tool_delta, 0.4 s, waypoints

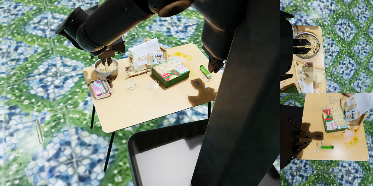R 316 740 875, -19 98 2, 91 17 37, 14. L -159 773 965, -8 95 29, 96 0 27, 11. Camera 835, 0 71 70, 100 0 0

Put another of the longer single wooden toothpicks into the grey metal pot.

R500500500500500500499 L474523464499495508500
